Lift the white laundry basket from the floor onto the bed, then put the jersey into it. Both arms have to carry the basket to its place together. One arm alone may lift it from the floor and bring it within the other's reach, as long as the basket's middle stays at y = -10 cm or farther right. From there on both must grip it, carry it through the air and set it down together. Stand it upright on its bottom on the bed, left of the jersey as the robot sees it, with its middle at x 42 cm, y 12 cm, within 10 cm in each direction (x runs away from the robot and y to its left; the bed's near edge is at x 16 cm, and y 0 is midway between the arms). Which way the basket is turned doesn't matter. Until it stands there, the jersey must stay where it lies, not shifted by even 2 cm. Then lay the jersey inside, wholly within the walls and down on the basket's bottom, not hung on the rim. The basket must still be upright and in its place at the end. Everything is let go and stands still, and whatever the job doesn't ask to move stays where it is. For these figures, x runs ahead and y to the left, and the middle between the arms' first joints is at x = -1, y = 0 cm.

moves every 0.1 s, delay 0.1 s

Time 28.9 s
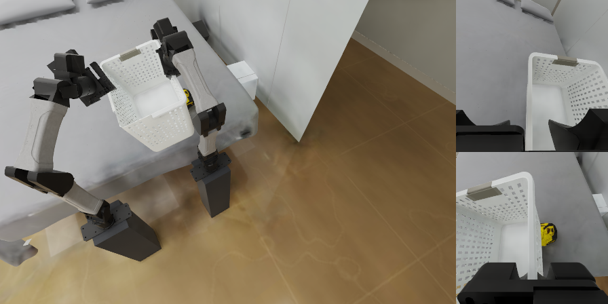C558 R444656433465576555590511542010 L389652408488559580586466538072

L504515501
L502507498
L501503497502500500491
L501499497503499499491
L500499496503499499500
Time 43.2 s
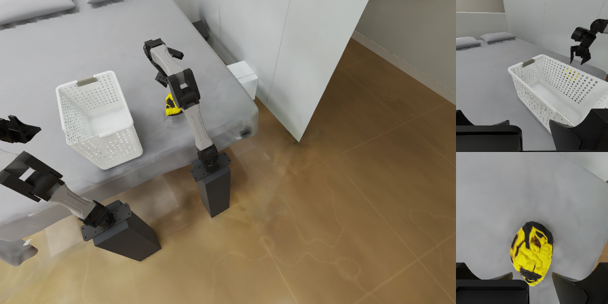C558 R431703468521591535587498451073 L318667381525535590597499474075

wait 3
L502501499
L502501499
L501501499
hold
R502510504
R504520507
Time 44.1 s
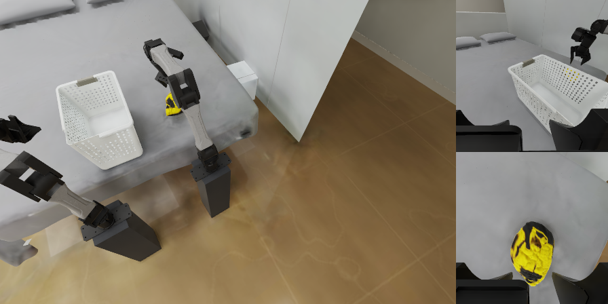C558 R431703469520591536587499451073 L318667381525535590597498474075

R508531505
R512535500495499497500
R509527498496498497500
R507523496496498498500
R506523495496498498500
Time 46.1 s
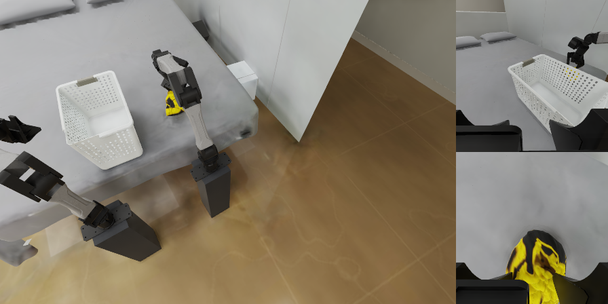C558 R433718475520590539587502451073 L318667381524535590597499475075

R503512492495499499500
R503511492496499499500
R503511492496499499500
R503511492496500499500
R503510493496500499500
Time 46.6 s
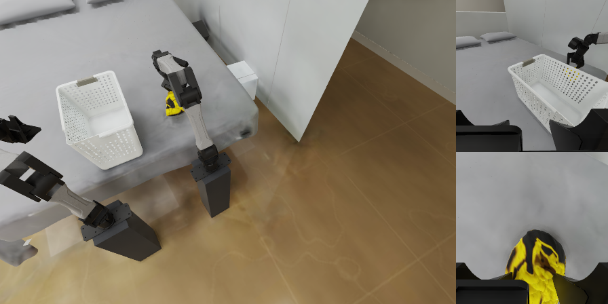C558 R433719475520590539587501451073 L318667381524535590597499475075

R502509493496500499500
R502509493496500499500
R502509493496500499500
R502509493496500499500
R502509493496500499500
R502509493496500499500
R502509493496500499500
R502509493496500499500
R502509493496500499500
R502509493496500499500
R502509493496500499460
R502509493496500499460
R501508494496500500460
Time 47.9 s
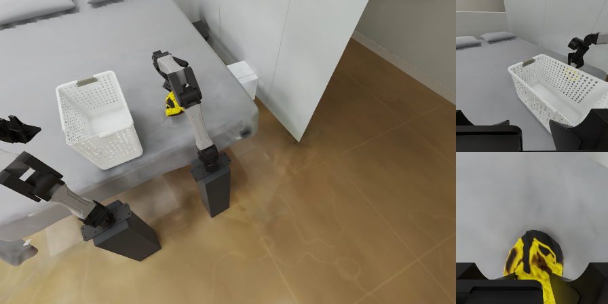C558 R434719475521590539588501452051 L318667381524535590597499475075

R501509492495500500460
R503509491495500498471
R503509493495500499472
R503509493496500499472
R503501492497499499490
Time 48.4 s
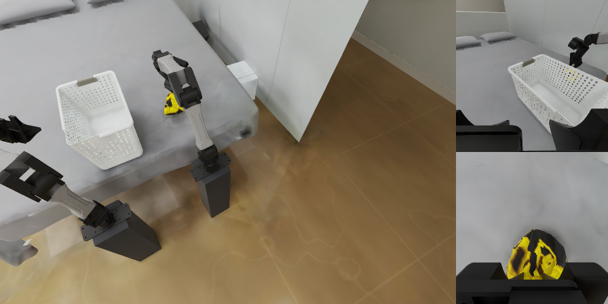C558 R433719476519590539587502451028 L318667381524535590597499475075

R504492491498499499490
R505479490500499500490
R505466489502499501490
R504451490505499503490
R500434497511499506490
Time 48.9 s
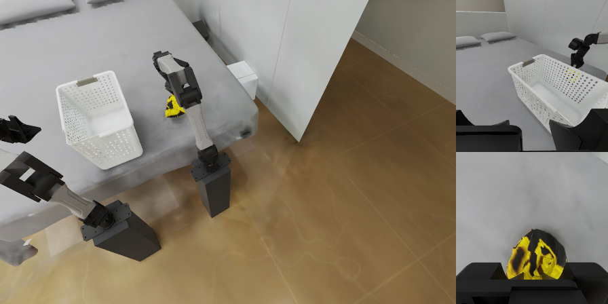C558 R436719471522592532587496451028 L318667381524535590597499475075

R491415502519497510490
R486418512523497511490
R486427515522497511490
R484425508521495510490
R474417498522490511490
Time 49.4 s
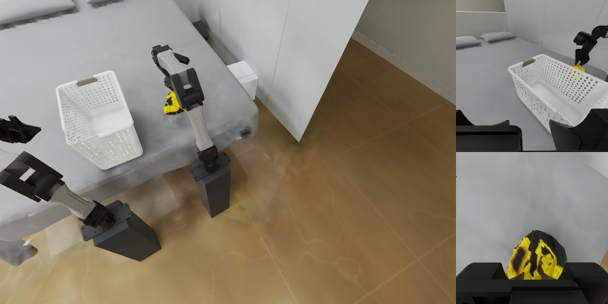C558 R437709468520592534588499452028 L318667381524535590597499475075

R475421499522491511490
R480428503521493511490
R478422499522491513490
R471413492524487514490
R474418493523489513490
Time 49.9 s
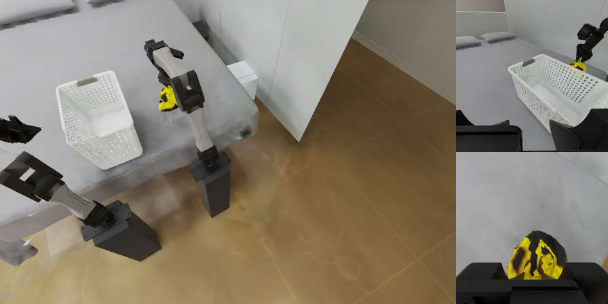C558 R431698465512589543592506461028 L318667381524535590597499475075

R480427496521492513490
R480422493522491514490
R473414488524487515490
R475418490523489515490
R483425493521493514490
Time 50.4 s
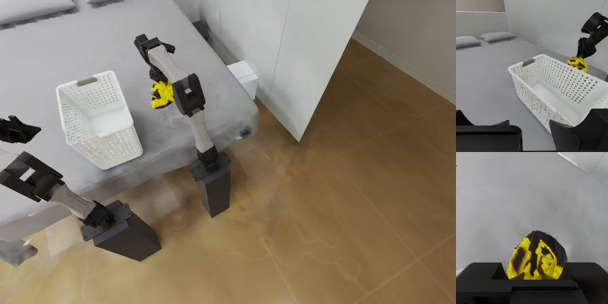C558 R422687460500585553596515475028 L318667381524535590597499475075

R482419490522491515490
R486429494520493514490
R479417486523489516490
R485424487521492515474
R479413482524488517480
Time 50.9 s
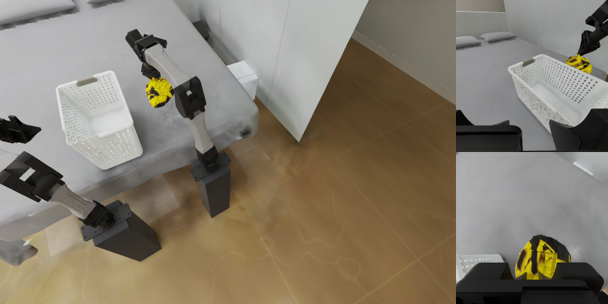C558 R416677457489579560597523488010 L318667381524535590597499475075

R487425486520492515500
R500500500500500500500
R500500500500500500500
R498499500
R494482501505499505500
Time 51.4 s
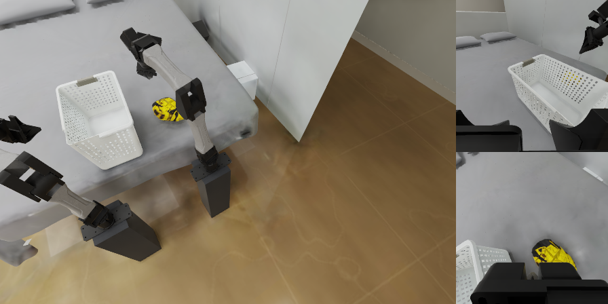C558 R413674454484578560597524495000 L318667381524535590597499475075

R496474499507499506500
R496473499507500506500
R497473500507500506500
R497473500508500506500
R497473501508500506500
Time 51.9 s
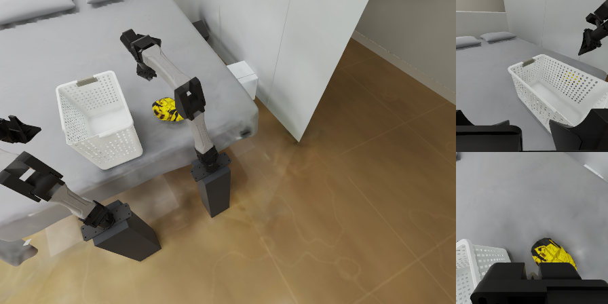C558 R412675454484579560597523495000 L318667381524535590597499475075

R498476501507497505540
R500480500506494503540
R502487499504488499540
R502493498502483497540
R502498499502478495530
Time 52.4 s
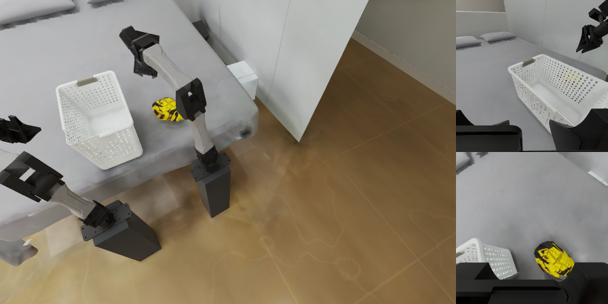C558 R411671454479576562597524503050 L318667381524535590597499475075

R503499500502476494517
R505502499501474493500
R505505498501473493500
R505506499501472493500
R504509499501472492500
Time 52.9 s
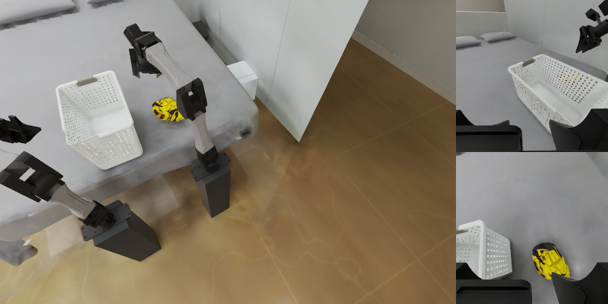C558 R412672455468577555594517530070 L318667381524535590597499475075

R504511498501471492500
R504514498501471492500
R505517499500471492500
R506520499499472491500
R506523498499472490500
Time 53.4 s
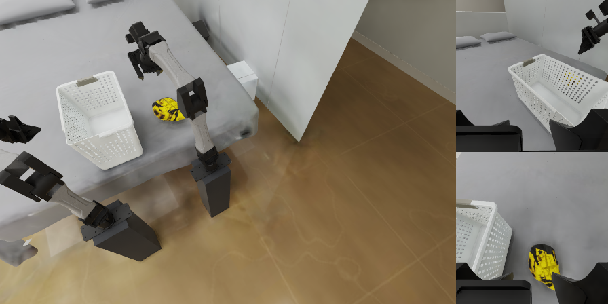C558 R414672455457578546579508560070 L318667381524535590597499475075

R505526498499472490500
R504528500499471490500
R506531500498471490500
R506532500498472490500
R506531500498472491500
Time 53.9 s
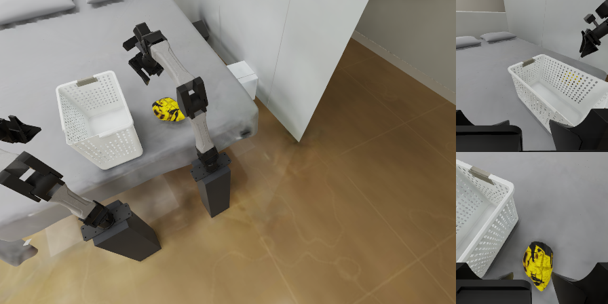C558 R416676454451581533555500583071 L318667381524535590597499475075

R506530499498472492500
R507530500498472492500
R507531500498471492500
R506531500499471493500
R506529501499472494500
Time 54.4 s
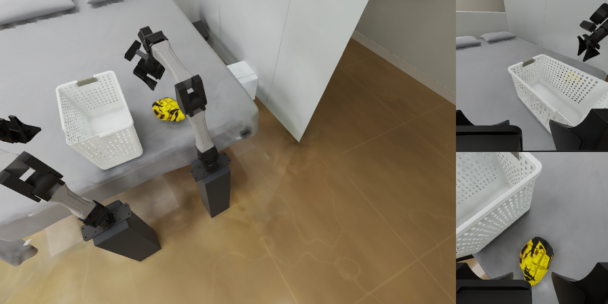C558 R418682453450585517524495597071 L318667381524535590597499475075

R506527500499474494500
R505525500498479495500
R504523501499482496500
R505522501498484496500
R506522500497485496500
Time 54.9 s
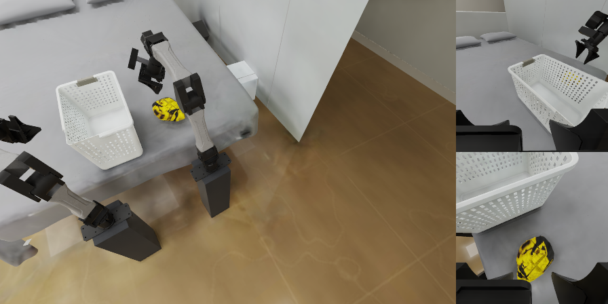C558 R420686453451587505496492600071 L318667381524535590597499475075

R506523500497486496500
R505522501497487496500
R505520500497491497500
R504518500496494497500
R504517500496497498500
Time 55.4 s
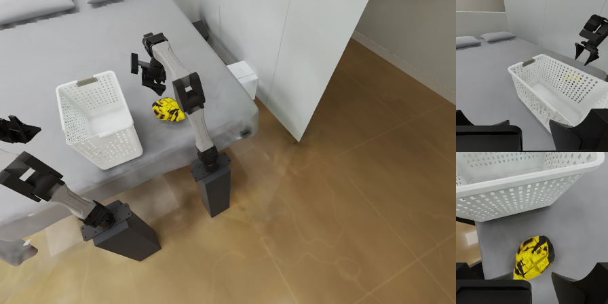C558 R421689453453588499480490598071 L318667381524535590597499475075

R503516500495499498500
R504516500495500498500
R504515500495500498500
R503513500496500498500
R501509500497500498500
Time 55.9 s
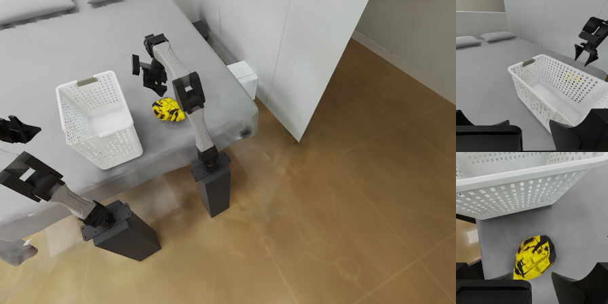C558 R421691453454589497479492597071 L318667381524535590597499475075

R500504499
hold
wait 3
R500501500500504500500
R500503501500507500500
R500506502499512500500
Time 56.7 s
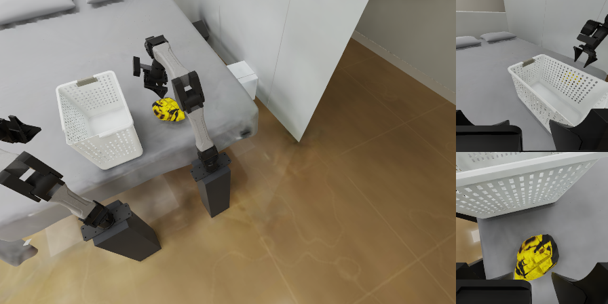C558 R422694453455589495479495598071 L318667381524535590597498475075

R500505502500516500500
R502503502500519500500
R503501501501521500500
R503496500502521500500
R503494500503522500500
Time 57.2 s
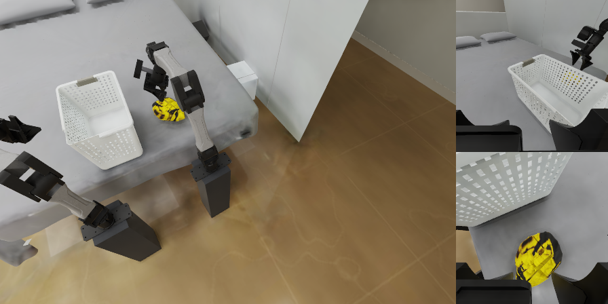C558 R421701454456590499497500600071 L318667381524535590597498475075

R503494500503522500500
R503496500502522500500
R502497499502521500500
R500497500502521500500
R500496500502521500500
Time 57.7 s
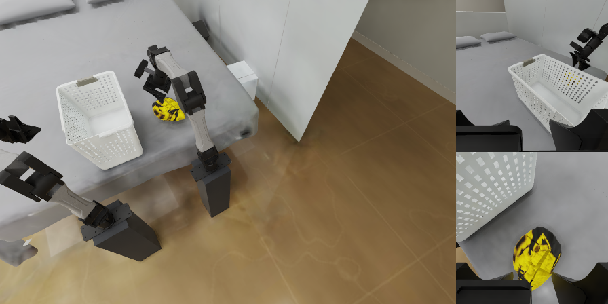C558 R422705455458591509522501597071 L318667381524535590597498475075

R500495500503521500500
R500496500503521501500
R500496501503521501500
R500495501503521501500
R500495501503520501500
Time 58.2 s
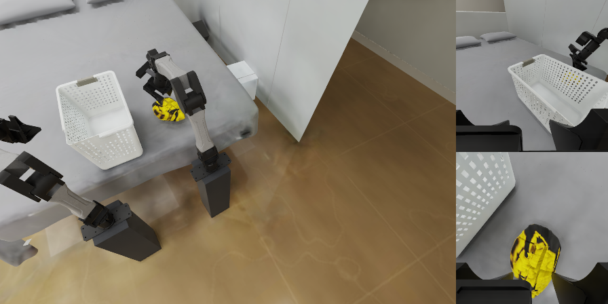C558 R422710456463592516545502589071 L318667381524535590597498475075

R500494501503519501500
R499494501503519501500
R498494502504518501500
R498494502504517501500
R498497502504516501500
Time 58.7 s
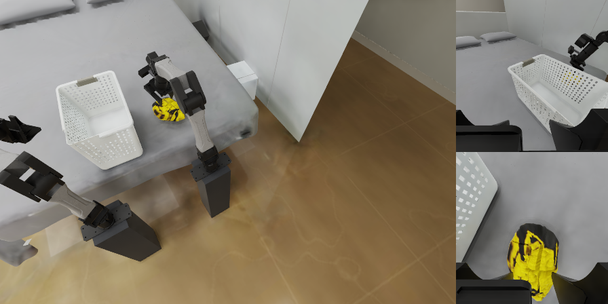C558 R422713456469592522563503578071 L318667381524535590597498475075

R498500503504516501500
R497504503503512501500
R497505503503509501500
R496505503503506501500
R496506502503505500500
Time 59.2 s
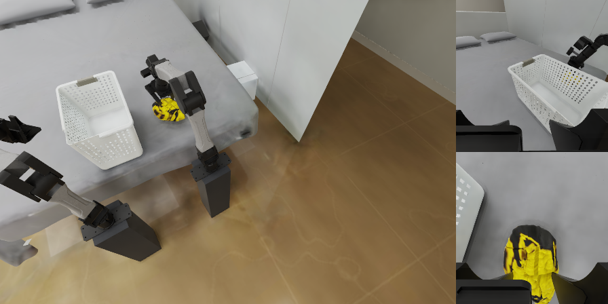C558 R422717457472592527573502568071 L318667381524535590597498475075

R496506502502503500500
R496507501502502500500
R496506501
R496507501
R496509501
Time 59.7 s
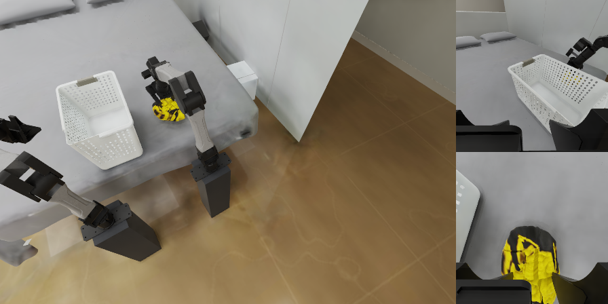C558 R422719458472592529574501567071 L318667381524535590597498475075

R496509501
R496508500
R496507499
R496506499
R496506499
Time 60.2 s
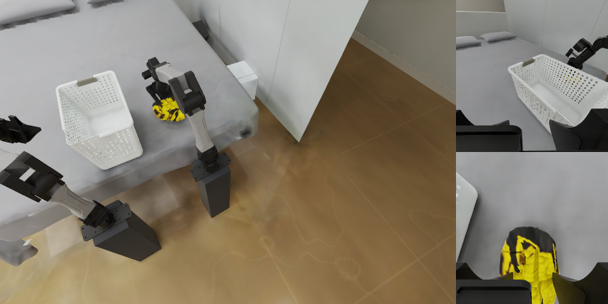C558 R422720459473591530575500566071 L318667381524535590597498475075

R496506499
R496505499
R497505498
R497504498
R497504498
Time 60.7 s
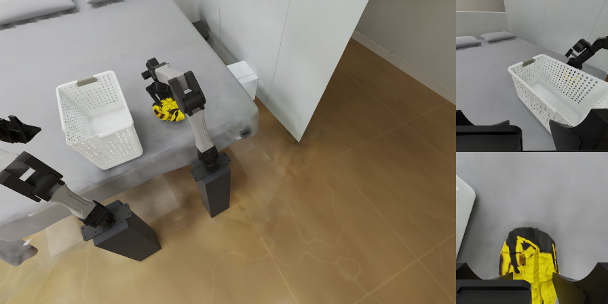C558 R422720459474591532576499565071 L318667381524535590597498475075

R498503497
R498503497
R498503497
R498503497
R498503497
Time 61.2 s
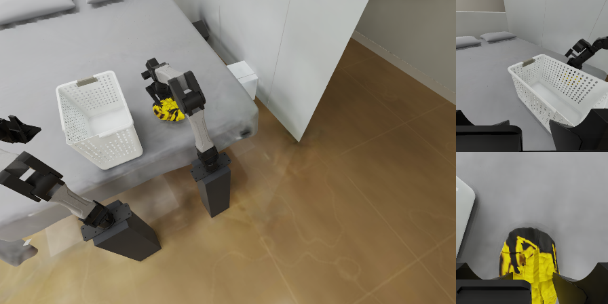C558 R422720459474591532576499565071 L318667381524535590597498475075

R499503497
R499503497
R499502497
R499502497
R499502497
R499502497
R499502497
R499505497
R499508497
R499509497
R500509496
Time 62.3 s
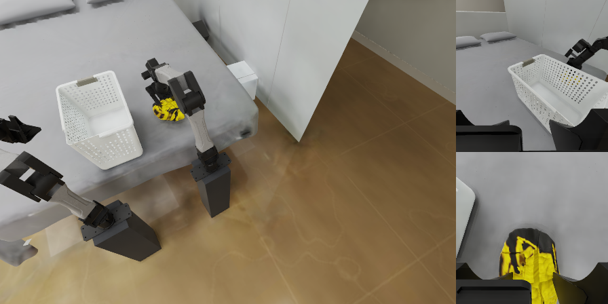C558 R421721459474591532576499565071 L318667381524535590597498475075

R500508496
R501508496
R501508496
R501508496
R501508496
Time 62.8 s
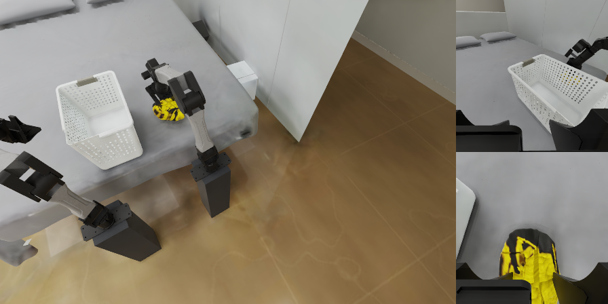C558 R421721460473591533576499565071 L318667381524535590597498475075

R501508496
R501508496
R501508496
R501508496
R501508496
R501508496
R501508496
R501508496
R501508496498499499460
R501508496498499499460
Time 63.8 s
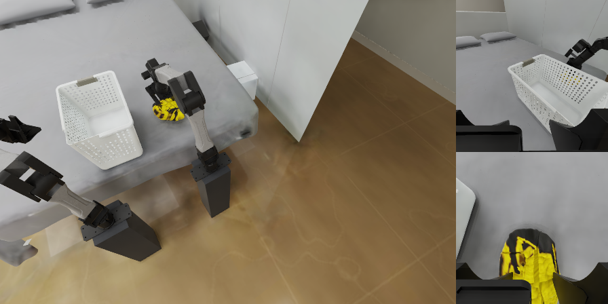C558 R421721460473590533576499565066 L318667381524535590597498475075

R501510495497499499460
R506511497497500497460
R509510499498500497466
R509510499498501497466
R509510499498501497466
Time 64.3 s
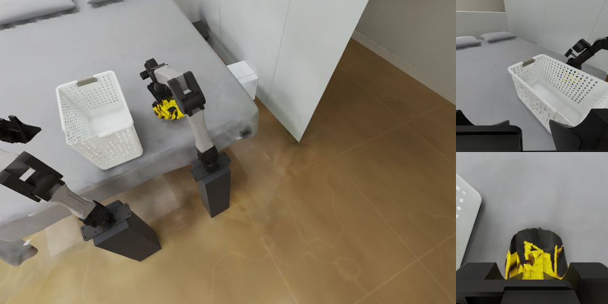C558 R419720459471590532575501566034 L318667381524535590597498475075

R509502499499501497490
R510493498
R511480497501501499490
R511466496503501500490
R511451497506501502490
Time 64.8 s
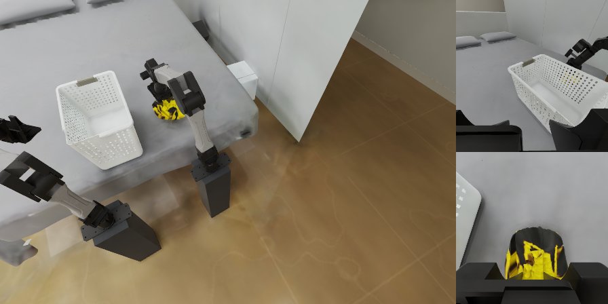C558 R420720458472591531575501566034 L318667381524535590597498475075

R510435498509501505490
R505418499513500509490
R499421508517501511490
R497430513517501511490
R500426508516502510490
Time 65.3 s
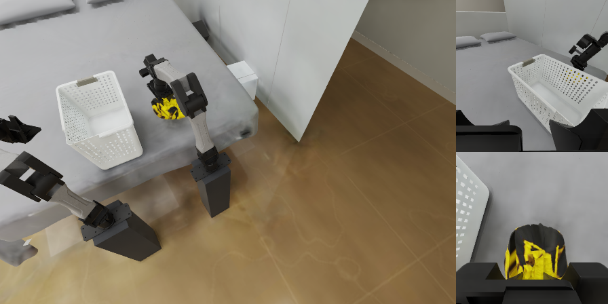C558 R422711453471592528574503567033 L318667381524535590597498475075

R497414500517502512490
R497420501517502512490
R492406498520501516490
R499422500517502513490
R497415495517502515490
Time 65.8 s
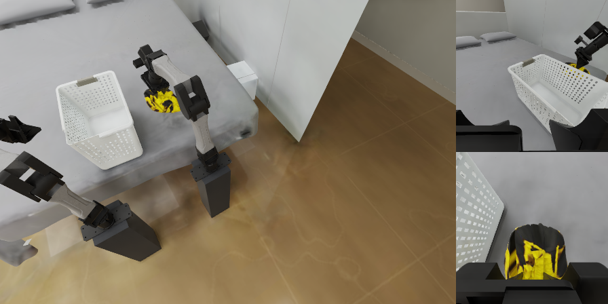C558 R418696451464587534573503568033 L318667381524535590597498475075

R501428496515503513490
R498415491517502516490
R502425494515503514490
R499412489518502517490
R504425491515503514490
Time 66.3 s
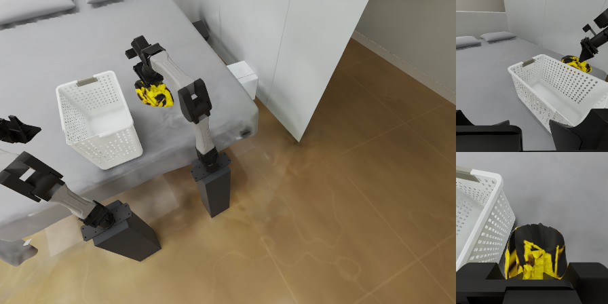C558 R413683449455580540572506569033 L318667381524535590597498475075

R502414485517502516490
R507426490515503514490
R503416485517502517490
R508429489515503514490
R504418482517503517490
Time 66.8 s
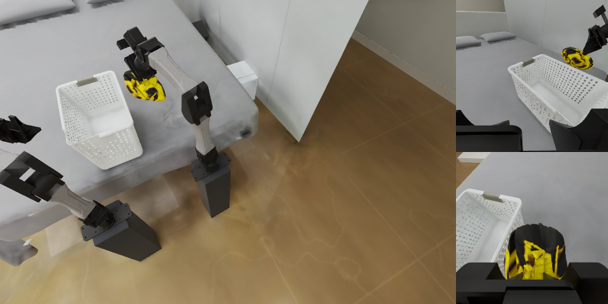C558 R408668444446572544569509571033 L318667381524535590597498475075

R510430487514504514490
R508427484515504515490
R508428483514504516490
R511436487513504514490
R517445492512505512490
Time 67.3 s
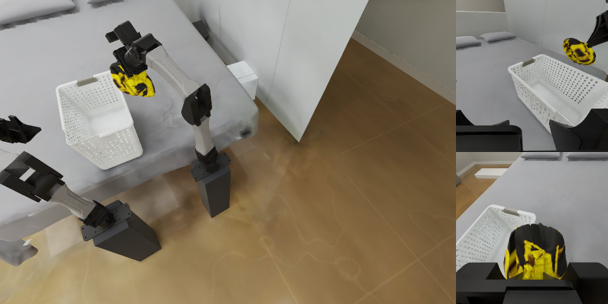C558 R401656438437563546566511575033 L318667381524535590597498475075

R522454498511506509490
R523456499510506508490
R522456499510506508490
R522455498510505509490
R520460498510505508490
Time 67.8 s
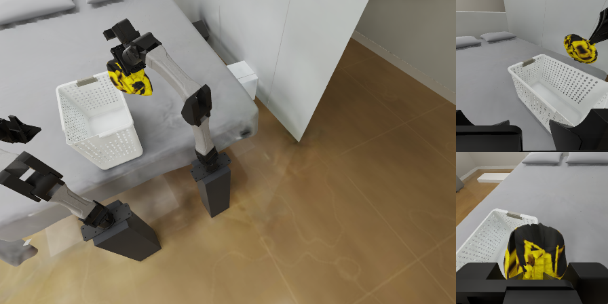C558 R401653438436560548566511574032 L318667381524535590597498475075

R516470497507503506490
R510482499504502504490
R503496501
R499506504
R498508504
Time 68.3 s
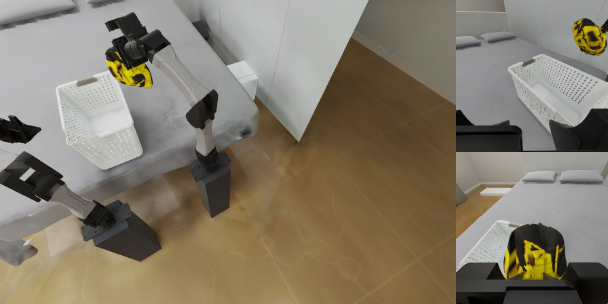C558 R406642436433550555567510573032 L318667381524535590597498475075

R498507504
R497507503
R497507502
R497507502
R498505501
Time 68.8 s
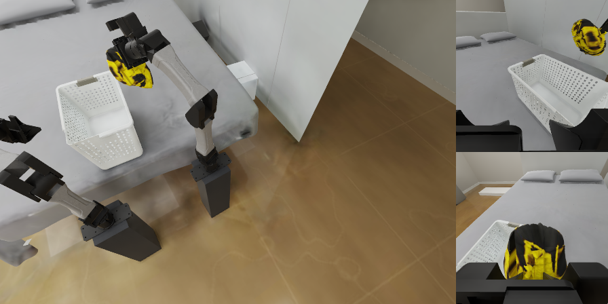C558 R406643437434551555568510573032 L318667381524535590597498475075

R499504500
R499503500
R499503500
R499503500
R500503500
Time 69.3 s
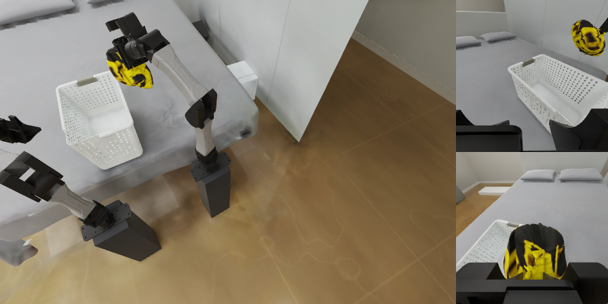C558 R406643437434552555568510572032 L318667381524535590597498475075

hold
hold
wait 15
R493491493502499502490
R486482487503498505490
R476475481504497508490
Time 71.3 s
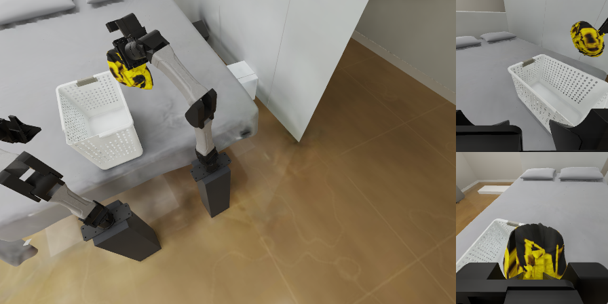C558 R405644436434552554568510573032 L318667381524535590597498475075

R469470477505497510490
R469472479504498509490
R468481480503500507490
R465487481502501506490
R463491480502501506490
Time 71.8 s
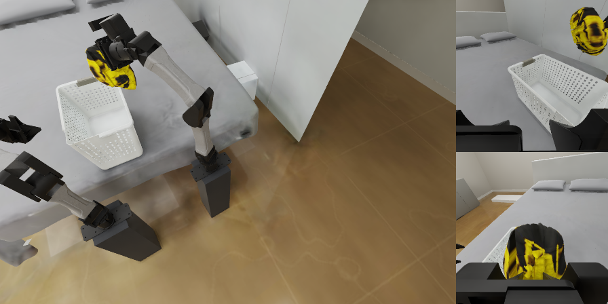C558 R392636427425543551561513578031 L318667381524535590597498475075

R475492488501502504490
R476497489500502503490
R473500487500502503490
R466504482
R473504486
